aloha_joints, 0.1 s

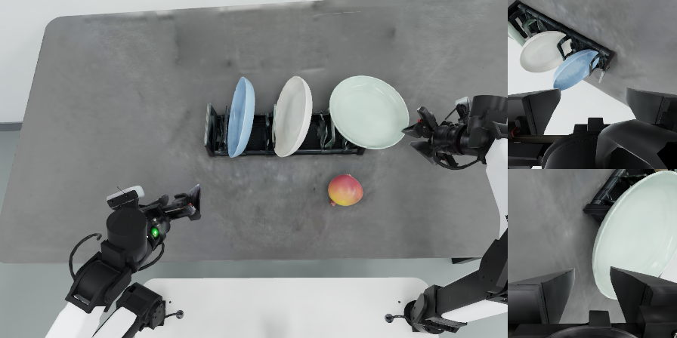R joints -13 97 67 -37 -34 38, 387 -291 102, 44 48 -76, 52 55 65, 39. L joints -26 34 36 -36 -4 -40, 227 210 184, 78 -30 -55, -4 86 -52, 87. Camera -1 0 916, 36 8 -93, 2 -100 -7
[-0.459, 0.586, 0.632, -0.629, -0.075, -0.700, 0.99, -0.233, 1.693, 1.175, -0.643, -0.593, 0.656, 0.45]

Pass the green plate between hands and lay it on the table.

[-0.459, 0.586, 0.632, -0.629, -0.075, -0.700, 0.99, -0.197, 1.740, 1.146, -0.530, -0.595, 0.707, 0.46]
